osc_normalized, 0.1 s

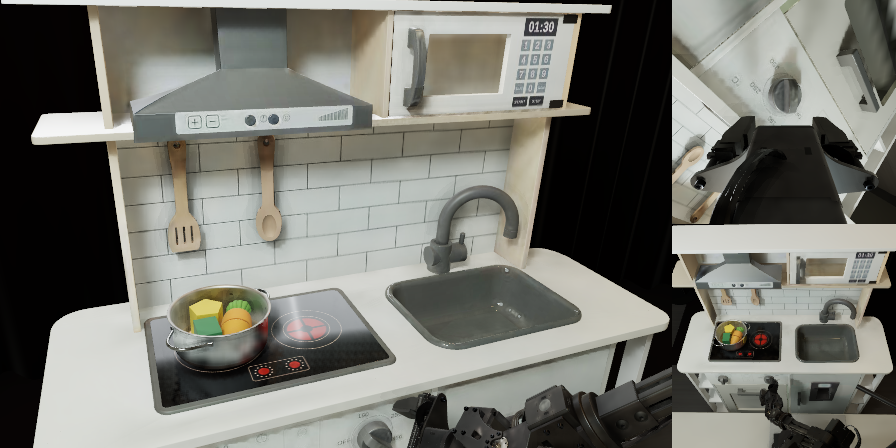R 190 78 36, 84 12 -54, -49 60 -63, 50. Camera -192 341 462, 83 -40 -37, -43 -90 2

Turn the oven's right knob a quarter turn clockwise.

done
